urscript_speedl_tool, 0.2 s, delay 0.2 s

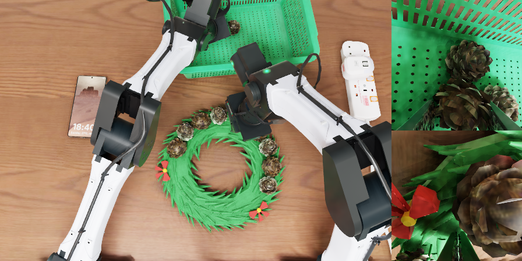R 103 856 290, -21 98 -3, 33 4 -94, 0. L 58 863 565, 29 76 58, 90 -43 11, 38. Camera 899, 1 95 32, 100 -1 0

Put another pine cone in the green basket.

speedl(in_tool([0.000, 0.000, 0.000, 0.00, 0.00, 0.00]), a=5) # right
rq_move(255) # right
speedl(in_tool([-0.002, 0.002, -0.003, 0.00, 0.00, 0.00]), a=5) # left
rq_move(255) # left
